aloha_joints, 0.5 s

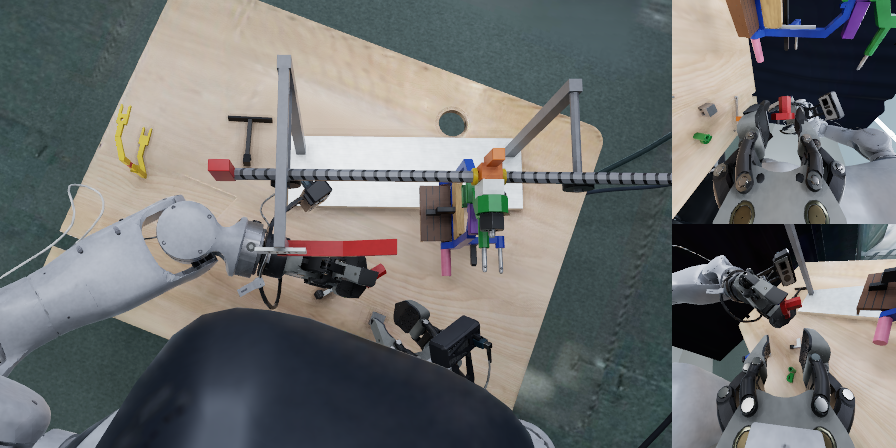R joints -114 -48 66 -113 -52 -26 -2, 236 -52 177, 49 85 -20, 72 -52 -46, 42. L joints 84 -56 -51 -96 -20 -11 -43, 273 -2 184, 15 -97 -19, 6 -18 98, 32. Camera 193 9 1092, 15 6 -99, 37 -93 0
[1.468, -0.970, -0.893, -1.676, -0.345, -0.197, -0.745, 0.26, -1.998, -0.836, 1.159, -1.972, -0.901, -0.447, -0.039, 0.35]

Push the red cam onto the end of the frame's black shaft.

[1.599, -0.949, -0.903, -1.650, 0.362, -0.698, -0.363, 0.00, -1.755, -0.726, 1.149, -2.149, -0.196, -0.059, 0.852, 0.27]
